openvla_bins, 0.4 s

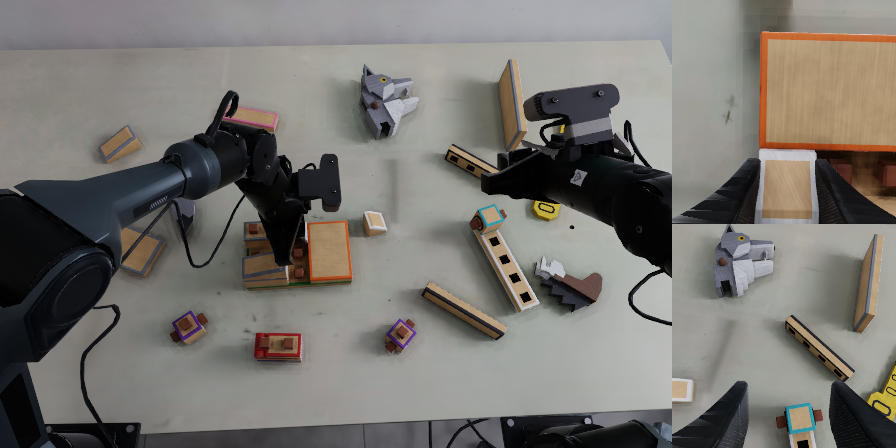R 226 -77 583, -15 -30 94, 98 -16 11, 42. L -59 6 740, 21 40 89, 8 90 -43, 30. Camera 717, 2 -44 -90

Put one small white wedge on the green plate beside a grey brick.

128 128 128 128 128 128 113 126 134 134 124 134 126 0
